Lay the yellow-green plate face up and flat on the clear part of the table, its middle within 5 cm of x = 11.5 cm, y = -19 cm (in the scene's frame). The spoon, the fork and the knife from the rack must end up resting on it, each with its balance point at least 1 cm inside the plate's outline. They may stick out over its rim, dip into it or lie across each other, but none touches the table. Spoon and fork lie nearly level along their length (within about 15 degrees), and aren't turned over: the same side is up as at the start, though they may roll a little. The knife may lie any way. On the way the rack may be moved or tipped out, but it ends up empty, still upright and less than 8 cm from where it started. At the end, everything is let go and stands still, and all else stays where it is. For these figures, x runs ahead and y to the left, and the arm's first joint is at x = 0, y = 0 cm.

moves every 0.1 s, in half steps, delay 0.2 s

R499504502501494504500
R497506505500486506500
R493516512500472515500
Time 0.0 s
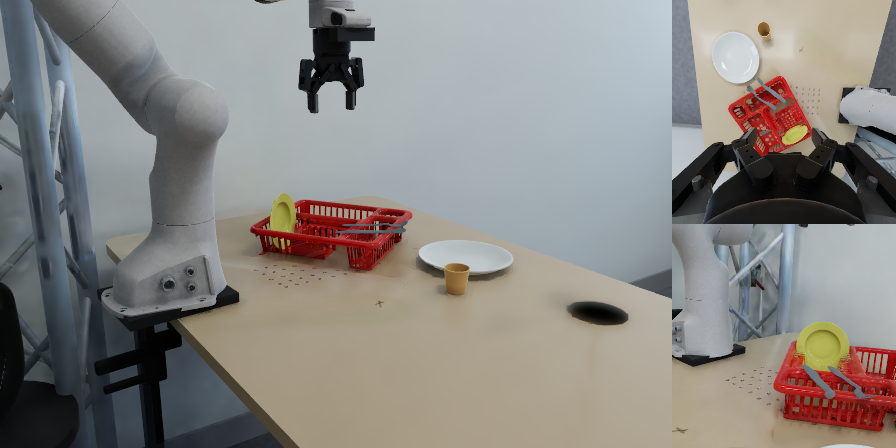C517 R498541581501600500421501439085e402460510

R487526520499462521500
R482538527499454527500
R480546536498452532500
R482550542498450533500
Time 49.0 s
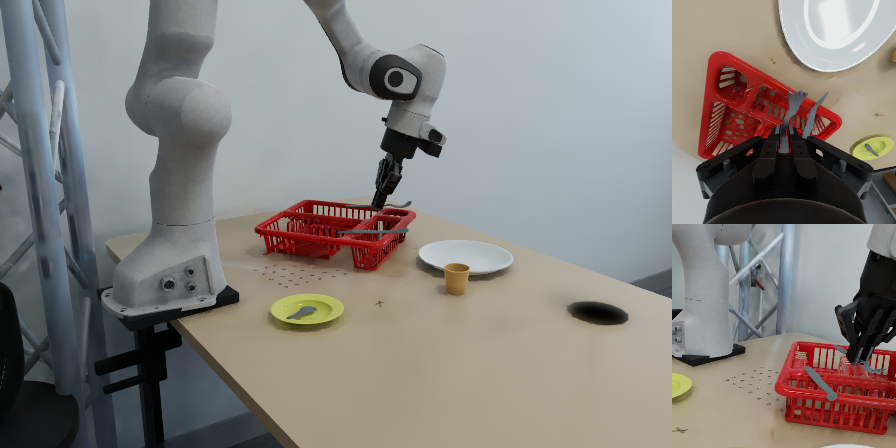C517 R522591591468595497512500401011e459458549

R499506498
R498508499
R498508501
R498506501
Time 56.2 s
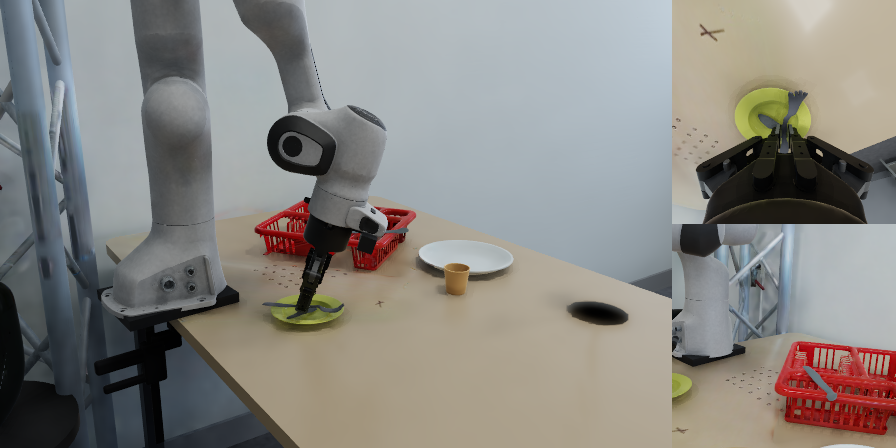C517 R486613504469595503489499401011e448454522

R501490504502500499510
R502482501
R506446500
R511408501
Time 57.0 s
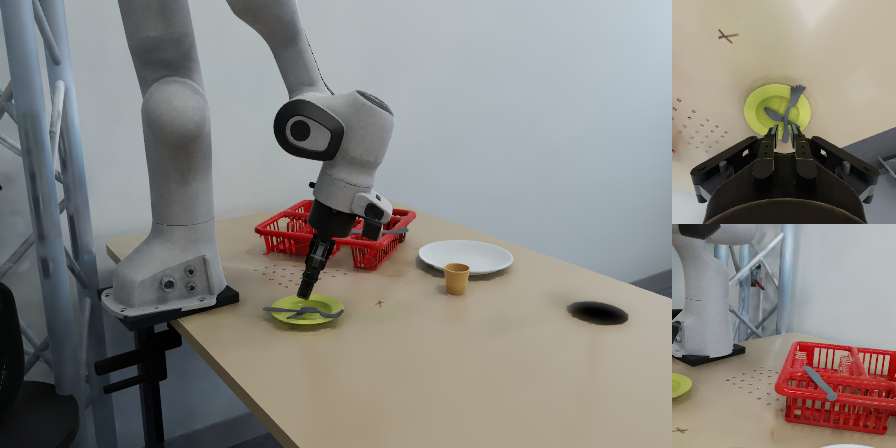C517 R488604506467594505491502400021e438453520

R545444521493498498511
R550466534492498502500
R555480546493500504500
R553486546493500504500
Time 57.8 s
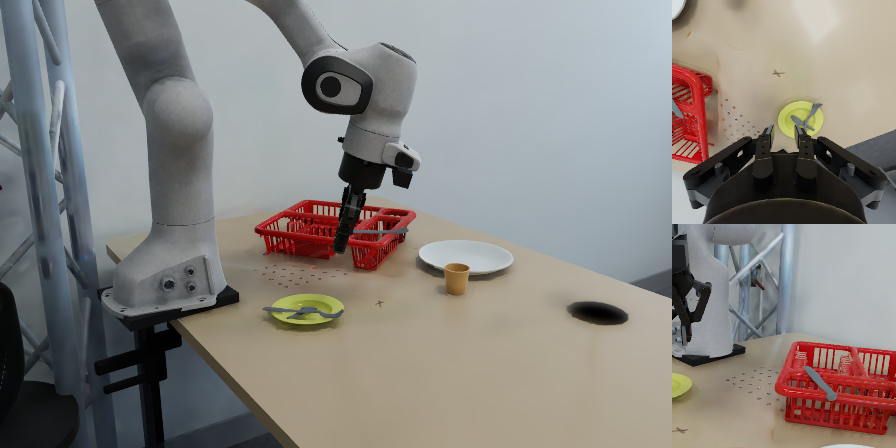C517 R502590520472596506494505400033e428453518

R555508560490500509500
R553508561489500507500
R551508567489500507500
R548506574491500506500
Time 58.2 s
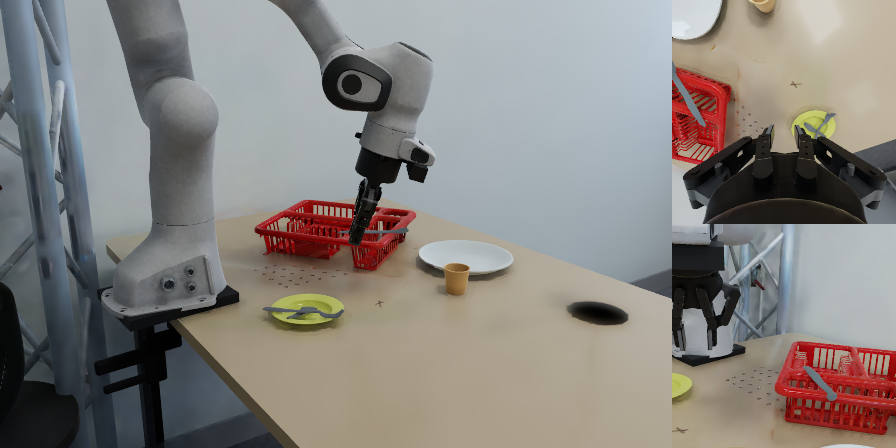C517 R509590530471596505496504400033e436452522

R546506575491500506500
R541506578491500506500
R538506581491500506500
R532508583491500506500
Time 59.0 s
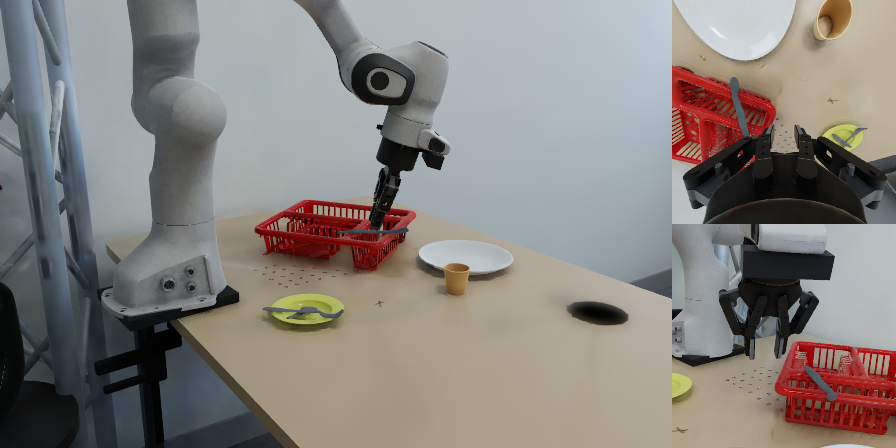C517 R519590553471596503499503400033e447453532

R514506571493500506500
R511506557493502506500
R508506547493502504500
R508506537493502504500
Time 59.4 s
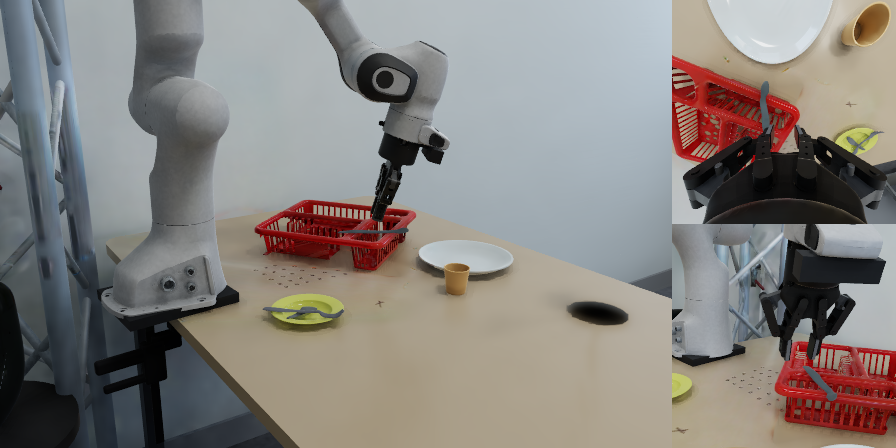C517 R521590566471596503501503400033e451454537

R506504531493502504500
R507504525495504505500
R506504523495504505500
R506504523495504505500
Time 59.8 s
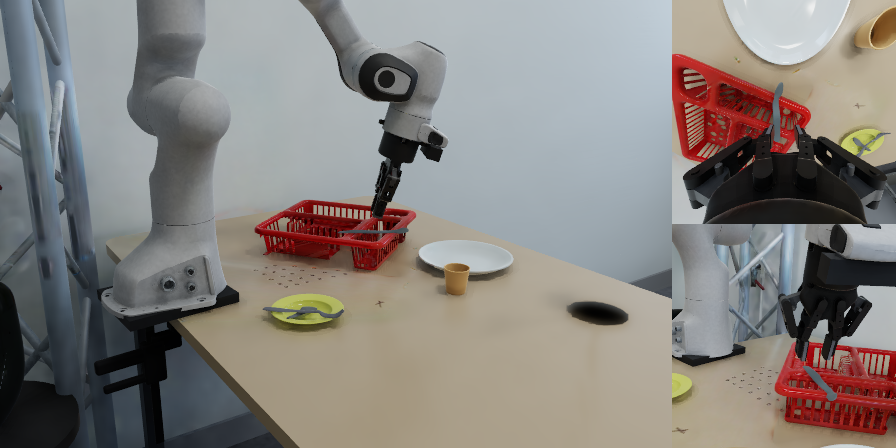C517 R521590573471596502502502400033e452455540

R504506524493502504500
R504506524493502504500
R503506518493502504500
R505504511495504503500
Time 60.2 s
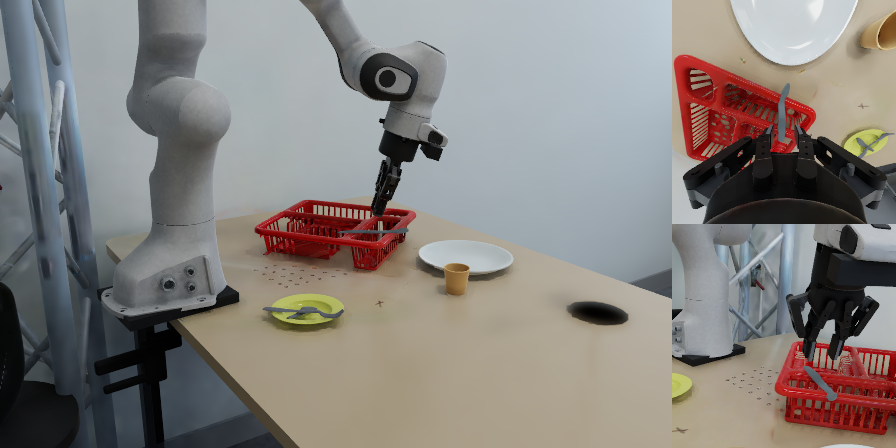C517 R521590576470596502502503400033e453455541

R505504505495504503500
R505504503495504503500
R505504503495504503500
R505504503495504503500
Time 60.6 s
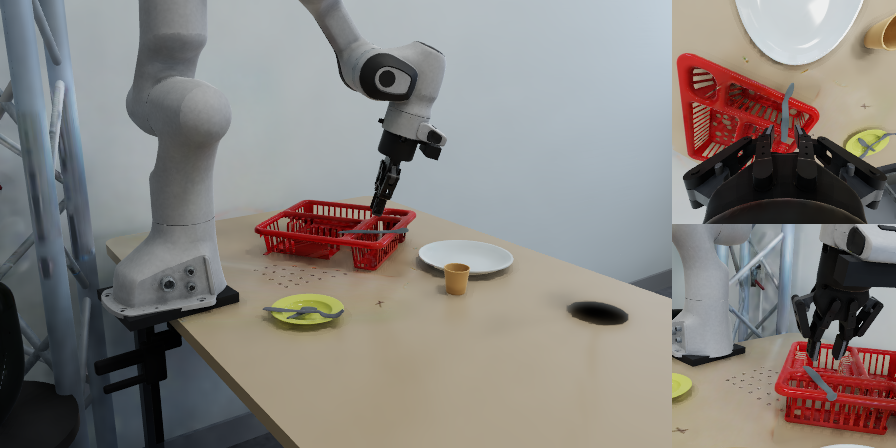C517 R521590577470596501503502400033e453455541

R505504503495504503500
R504504501
R504502499
R503502495
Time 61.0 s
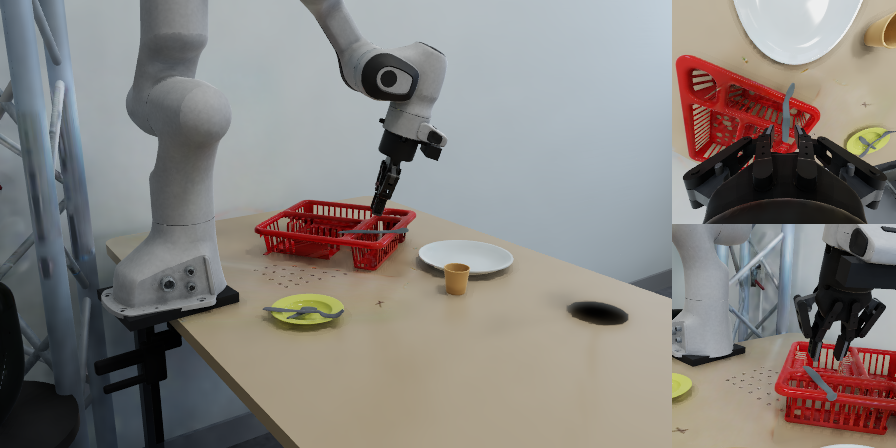C517 R521590578469595500501501400033e454455542

R503498495
R501498496
R499496496
R498496499
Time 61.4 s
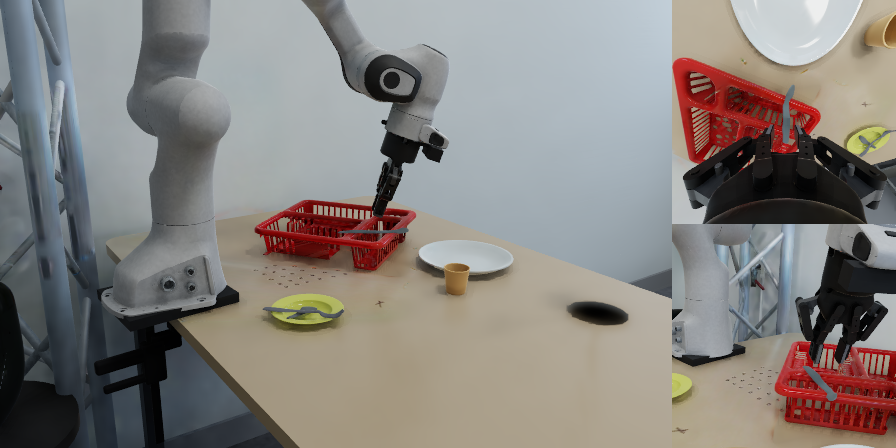C517 R522591578469595500500500400033e455456543

R498496499
R498496499
R498496499
R497496497
R490510494500502500500
R482522492500504500500
R473548492500506500500
R467574494502506499500
R472576497501506498500
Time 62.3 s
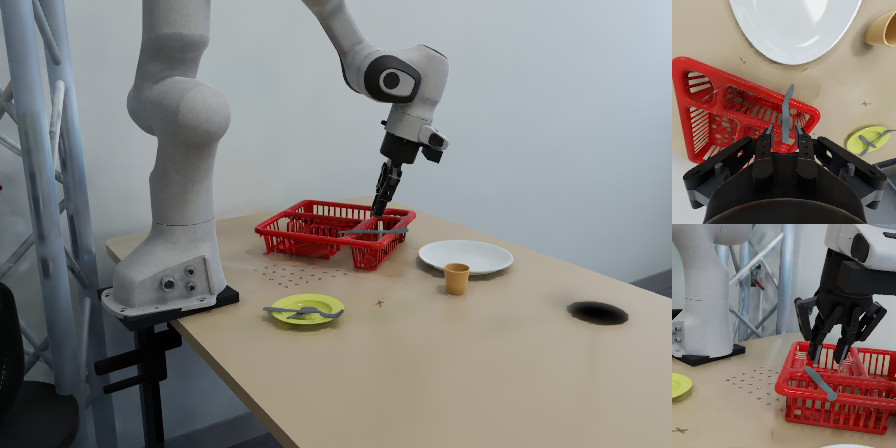C517 R521592577468595500500500400033e455456543

R478570502502506499500
R487550505
R496532507
R500520508506504498500
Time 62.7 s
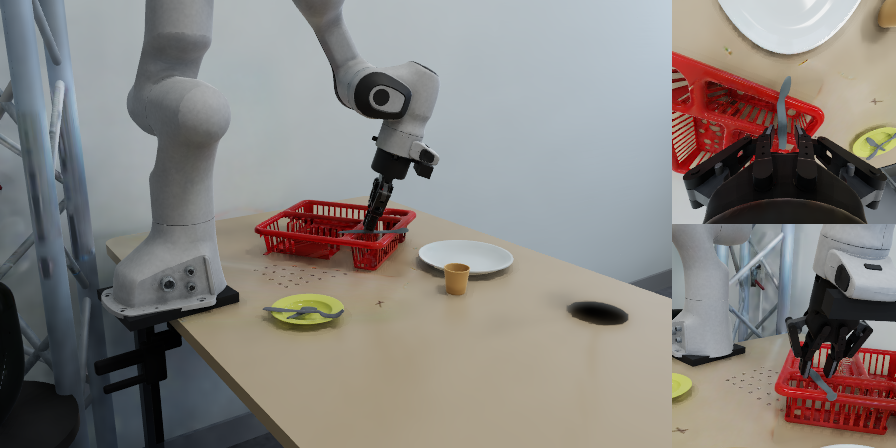C517 R517600576468595499499498400033e457457545

R502516508506504498500
R502514506506502498500
R499514504
R499512502
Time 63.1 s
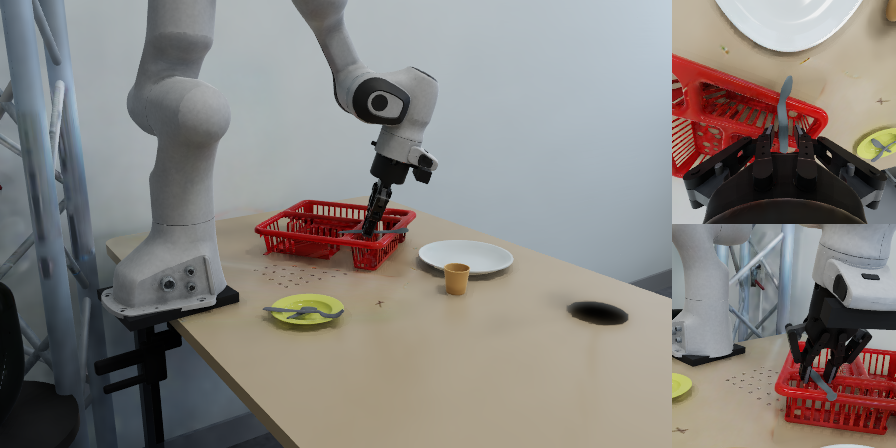C517 R517602576468595500497499400033e459458546

R499512502
R498512501502500499467
R498510501500500500467
R498506501500500500469
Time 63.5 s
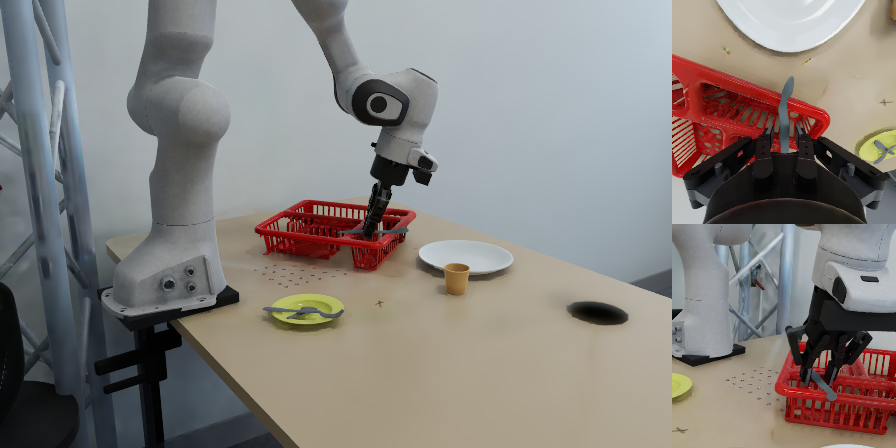C517 R517603577468595501497500400032e459458547

R501502502500500500484
R500494500500500500484
R500486500500500500484
R498464501
R498440501
R498418501
R498402501
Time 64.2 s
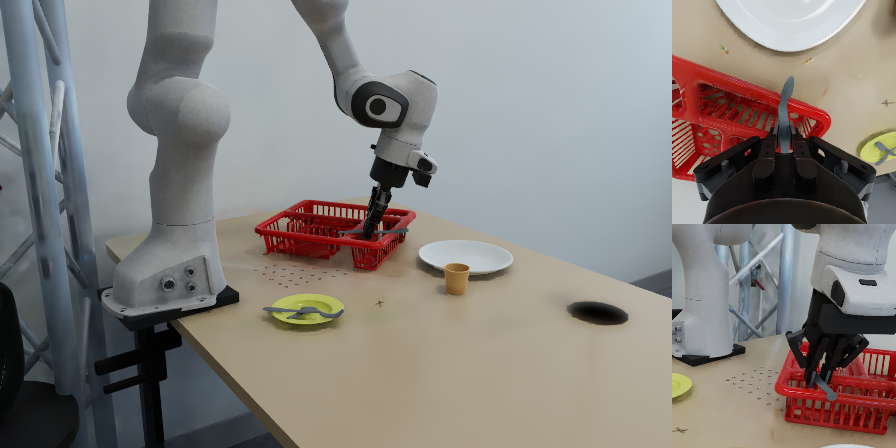C517 R516603577468595501497500400016e459458546

R499414496
R499434488
R498456484
R495470481494502500490
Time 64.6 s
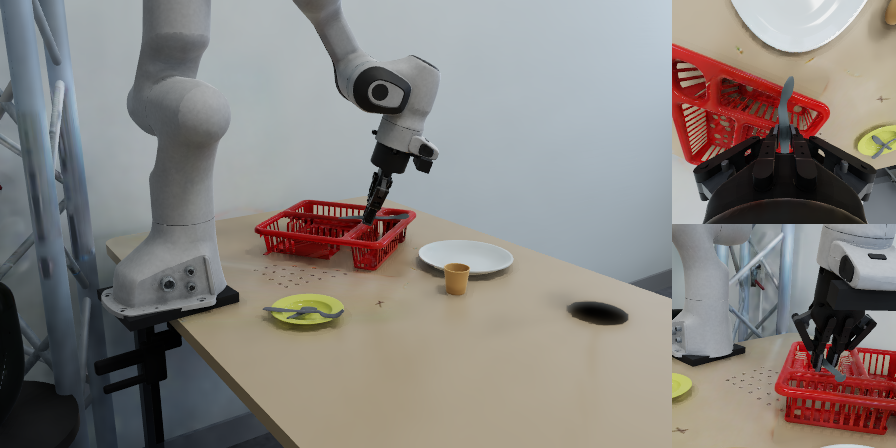C517 R517596579468595503498502400016e455456544

R495476481494502500490
R495478481494502500490
R496478485
R497480488
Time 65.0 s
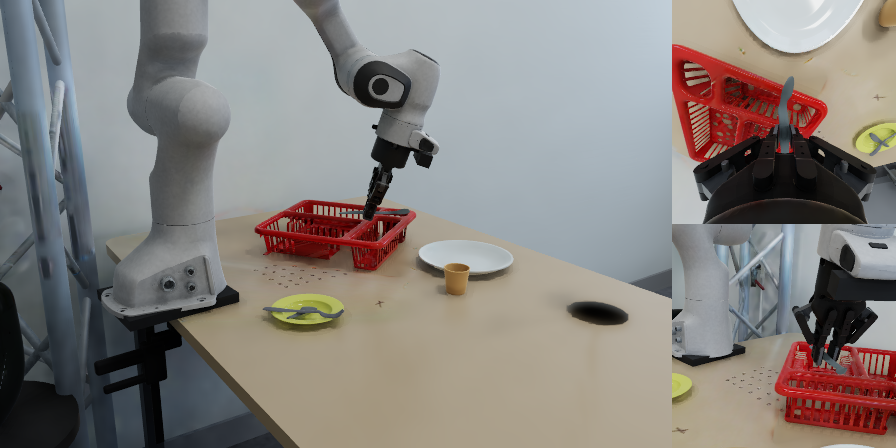C517 R517593579468595503497502400016e453455542

R496486493
R495494497
R496502499
R496506501
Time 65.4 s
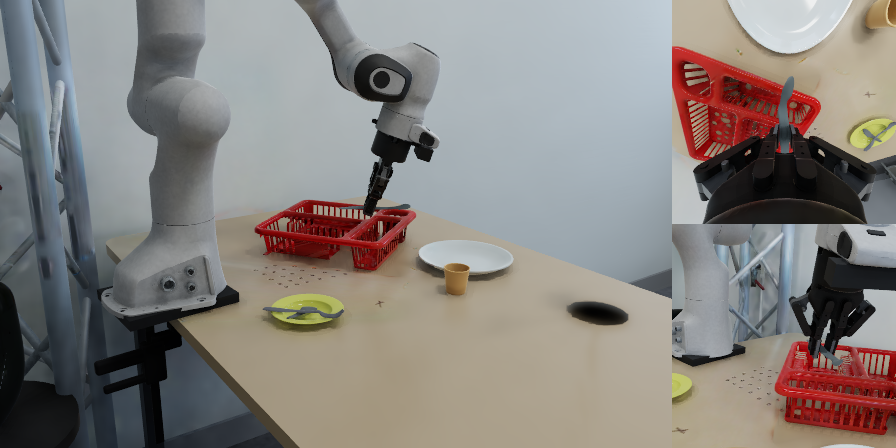C517 R517590577468595502497501400016e451454540

R500506500
R502506501
R505504503
R505504503
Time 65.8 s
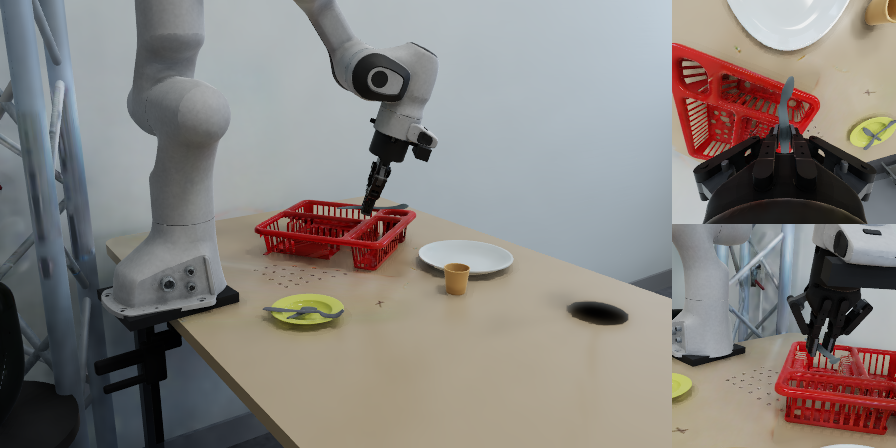C517 R516590576468595502497501400016e451454540

R505504503
R505504503
R505504503
R503504503
R502504501
R501504502
R501504502
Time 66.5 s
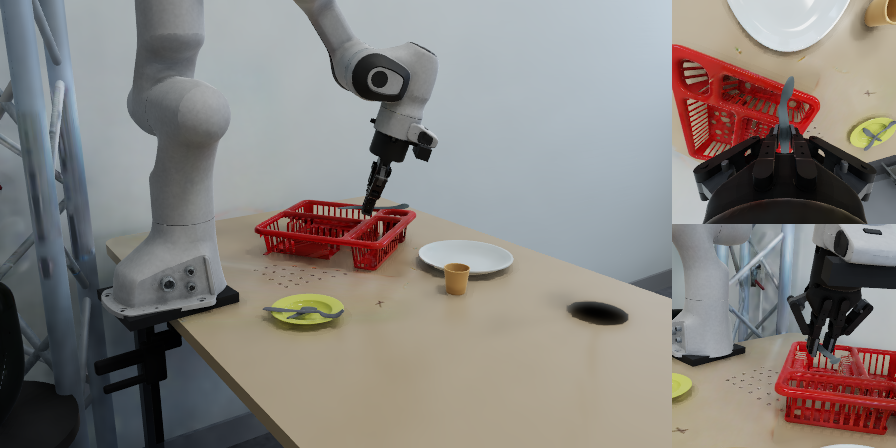C517 R516590577469595502497501400016e451454540

R501504487
R501504473498502501490
R500504442498506501490
R497502418500508500490
R494500413500508500490
R486494406502508499490
R478488407504506499490
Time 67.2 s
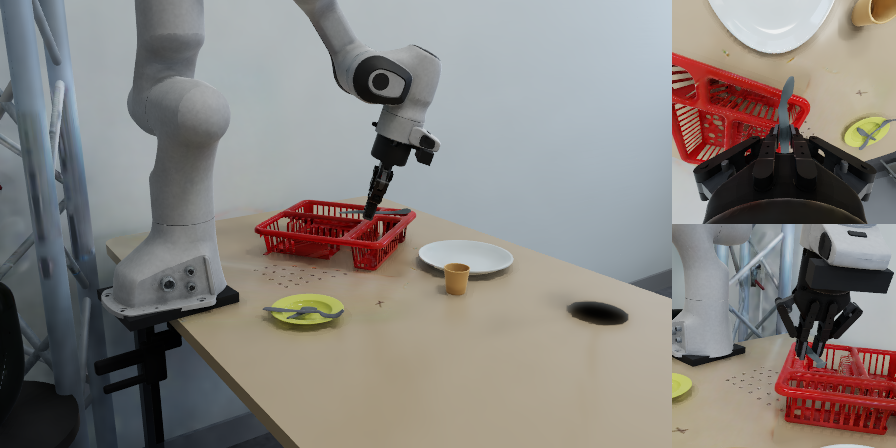C517 R517592570468595501494499400016e451454538

R474484410506506498490
R466482408507506496490
R461482407507506496490
R458482412507504496490
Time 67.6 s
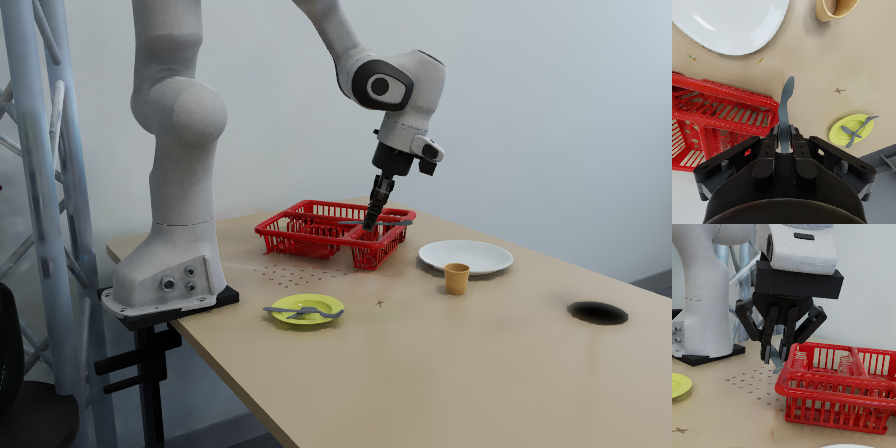C517 R516593556467594501490497401016e450454535

R451482414507506496490
R447484417507506496490
R446484421507506496490
R441484422507506496490
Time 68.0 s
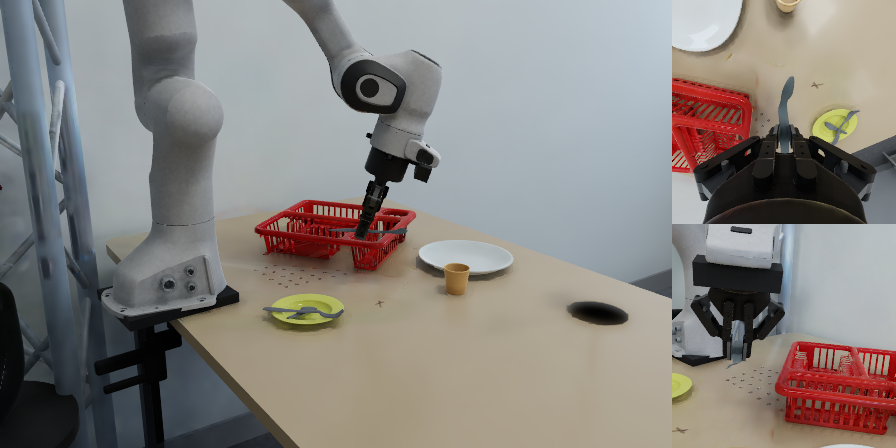C517 R511592542467594502486497401016e444453529

R437484423507506496490
R437486432507506494490
R432492435507508494490
R426498439507508494490
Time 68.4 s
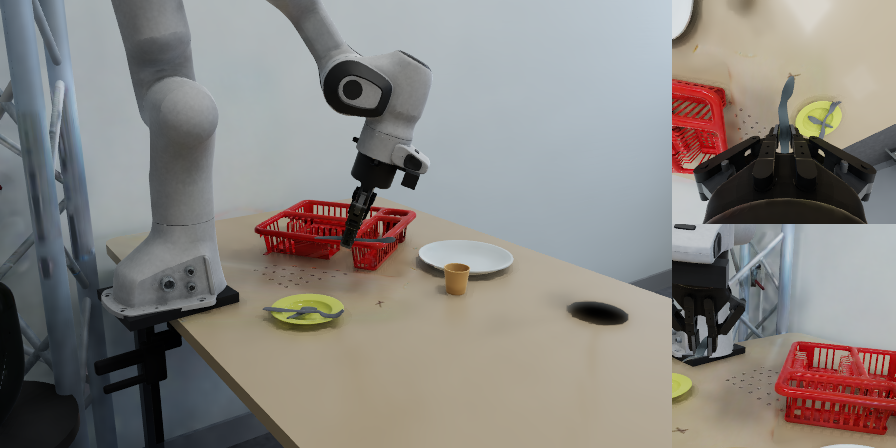C517 R504592529467594503482497402016e437452523

R434500451507506496490
R440522462507506494490
R449544470507506494490
R457550476505504495490
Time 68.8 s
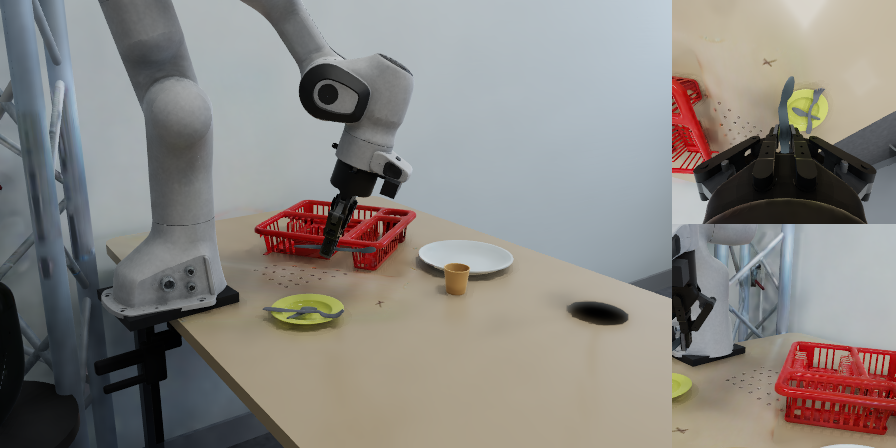C517 R495593520467594505478497402016e429452520

R466558482
R478558485
R486558485
R488556485
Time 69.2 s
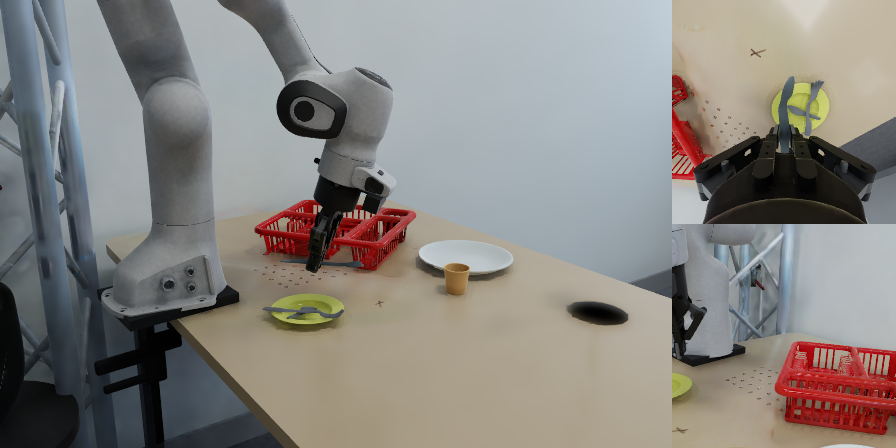C517 R490600517471595508475501403016e429453519

R491550488
R492540494
R495532497
R498528499
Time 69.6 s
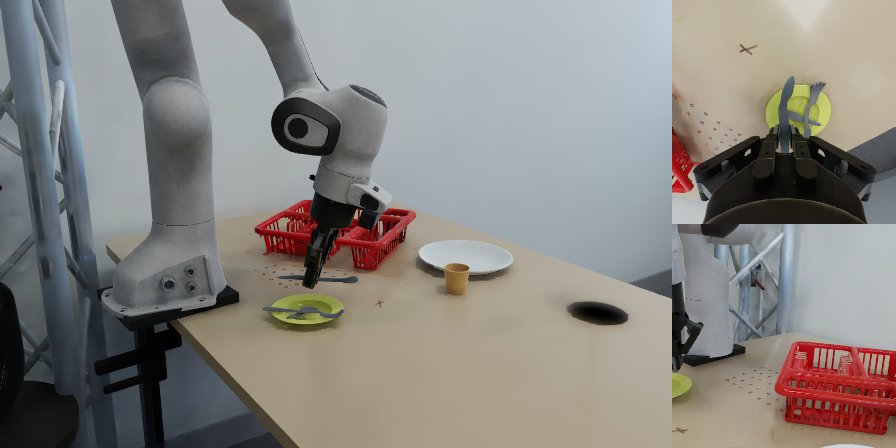C517 R489606516471596507476500403016e437452520

R499526498
R499526498
R499528496
R498522494
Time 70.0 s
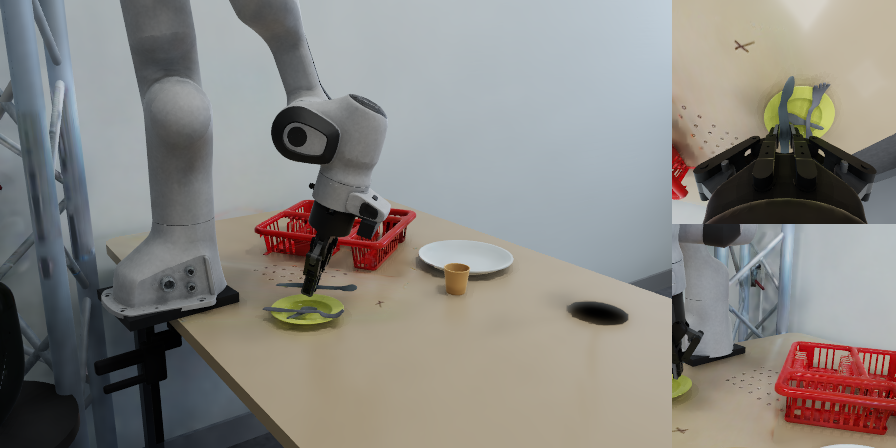C517 R488610516471595507476500403016e442453522

R498516494
R500512494
R503508495
R503506495
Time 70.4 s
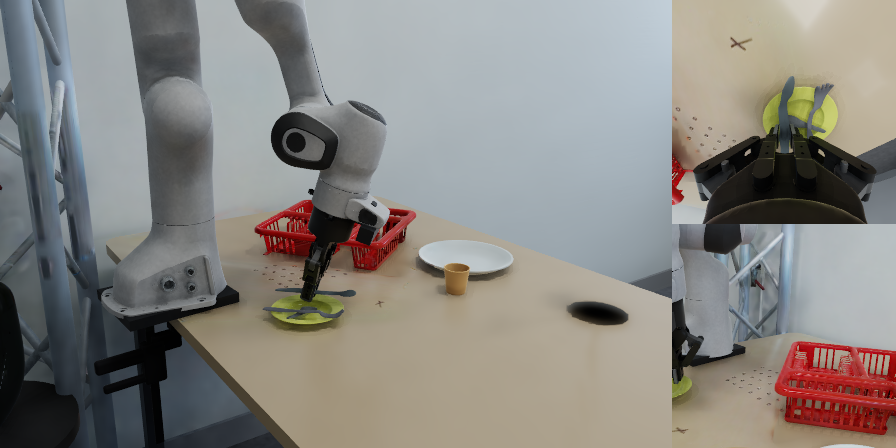C517 R488612516471595507476499403016e446453523

R503506495
R503506495
R503504495
R501504498
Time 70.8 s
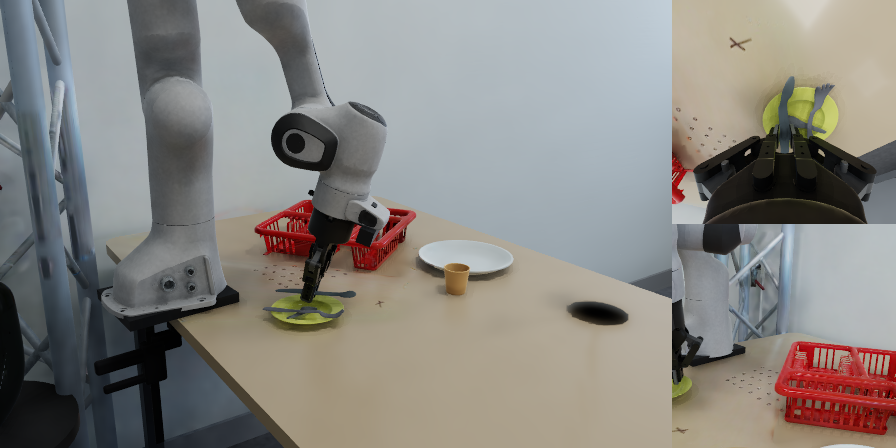C517 R488612516470595508476500403016e447453524

hold
hold
hold
hold
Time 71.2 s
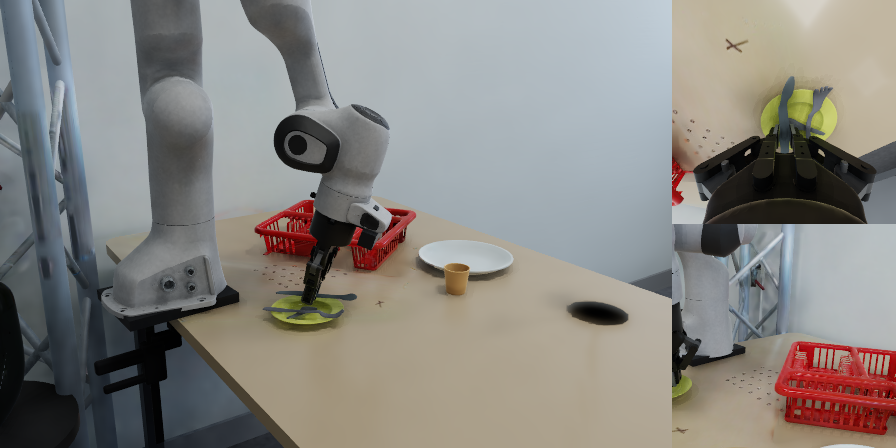C517 R488613515470595507476500403016e449454524

hold
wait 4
R499498502502500499514
R499500502502500499510
R501494502500500500510
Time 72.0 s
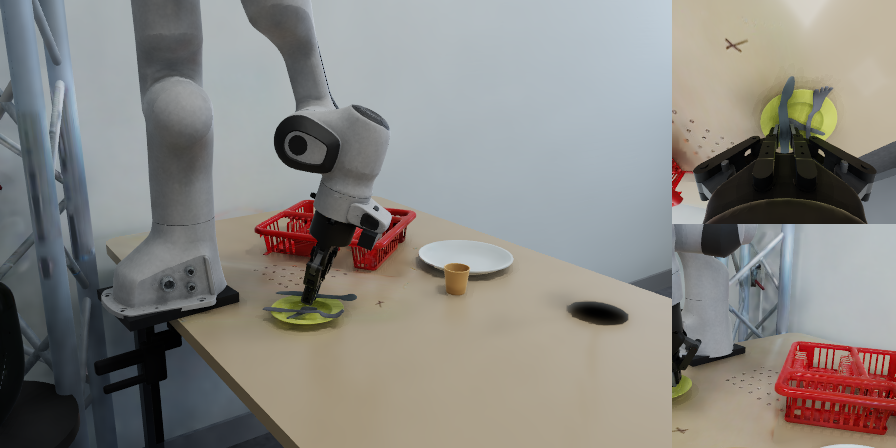C517 R488613515469595507476500403016e449454525

R501490502
R506454500
R510418499
R510388499
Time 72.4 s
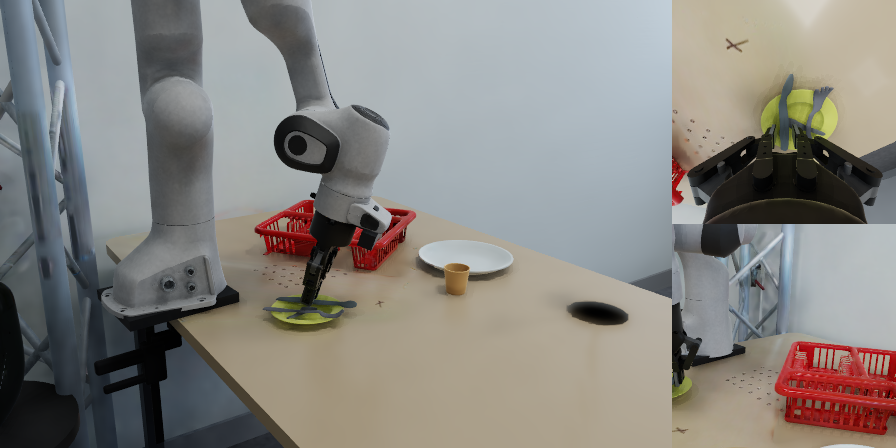C517 R488613515469595508476500403026e448454524

R510368499503504495500
R504366499502504493540
R499370498500504492540
R495392495496504493540
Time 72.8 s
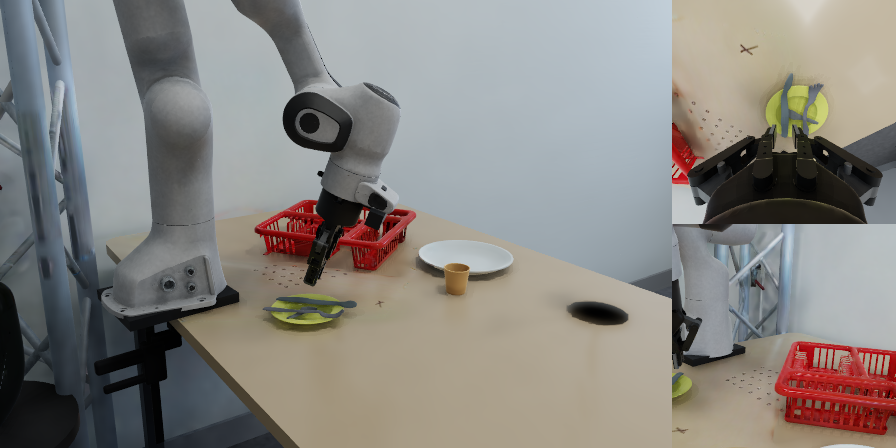C517 R490604515466594507477500403026e438452521

R492414494493502496540
R491446490491502496533
R490470486489502499521
R489484482490502501509
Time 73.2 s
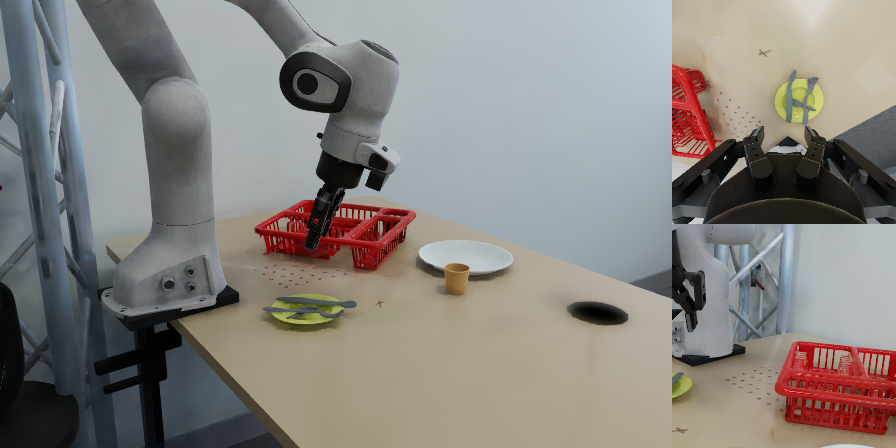C517 R491588517469594512476504403063e416454516

R489490480490502501500
R489492480490502501500
R489492480490502501500
R490490486492502500500
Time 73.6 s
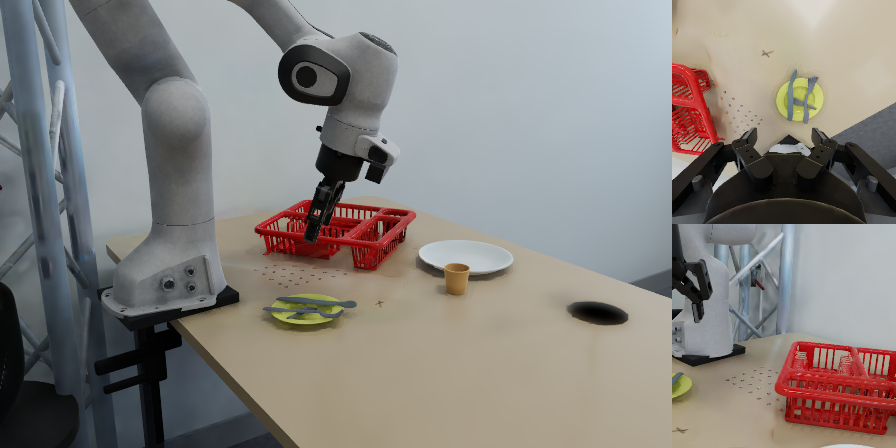C517 R491585517470595512476504403084e413455516

R494492493
R496494499
R497496503
R497500503
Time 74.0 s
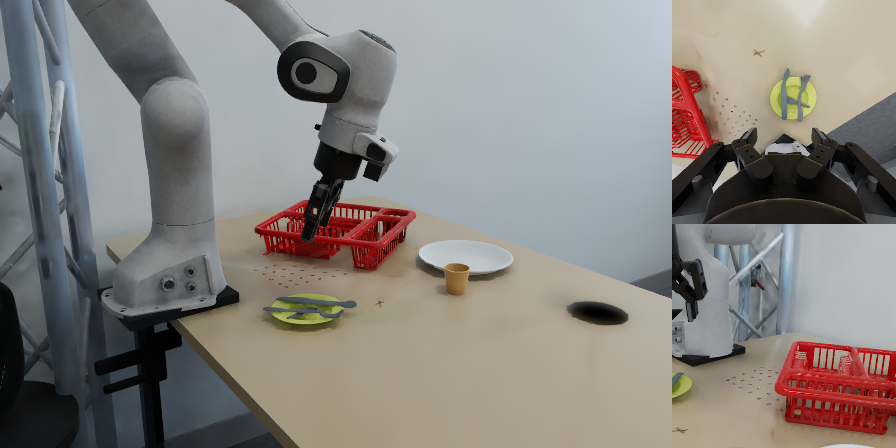C517 R490584515469595508476500403084e411455516

R497504503
R499504502
hold
hold
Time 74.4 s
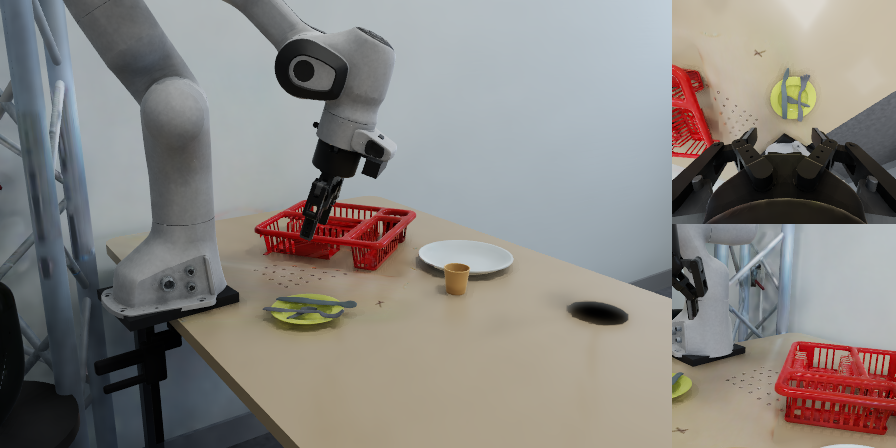C517 R490584515470595508476500403084e410456516

hold
hold
hold
hold
